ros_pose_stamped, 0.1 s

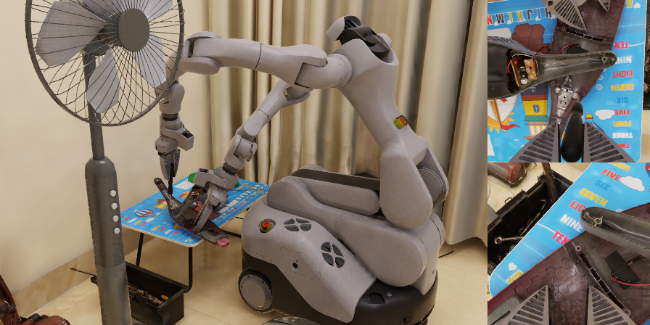R 435 266 22, 37 31 -88, 64 -76 0, 39. L 573 252 182, 19 -13 -97, -2 99 -14, 24. Camera -689 1515 875, 56 -76 -34, -81 -59 0
right_pose: {position: {x: 0.4348, y: 0.2660, z: 0.0223}, orientation: {x: -0.910, y: -0.333, z: -0.233, w: 0.083}}
right_gripper: {position: 0.0388}
left_pose: {position: {x: 0.5730, y: 0.2523, z: 0.1824}, orientation: {x: -0.019, y: 0.993, z: -0.066, w: 0.095}}
left_gripper: {position: 0.0243}

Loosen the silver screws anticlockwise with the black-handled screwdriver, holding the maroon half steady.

right_pose: {position: {x: 0.4322, y: 0.2653, z: 0.0204}, orientation: {x: -0.911, y: -0.333, z: -0.229, w: 0.083}}
right_gripper: {position: 0.0396}
left_pose: {position: {x: 0.5730, y: 0.2463, z: 0.1846}, orientation: {x: 0.005, y: 0.993, z: -0.072, w: 0.090}}
left_gripper: {position: 0.0000}
